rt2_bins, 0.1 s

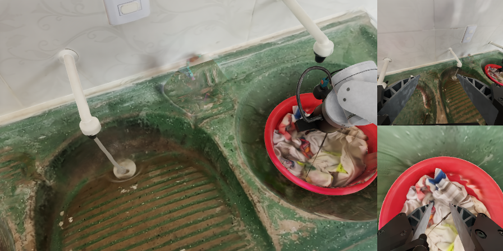R 400 -408 -26, 24 -11 -96, -11 -99 9, 34. L 357 288 335, 78 -25 -58, -29 -96 2, 83. Camera 114 36 729, 47 -19 -86, -37 -93 0

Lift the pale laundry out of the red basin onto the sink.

0 128 128 127 128 128 128 147 128 128 128 128 128 128 0
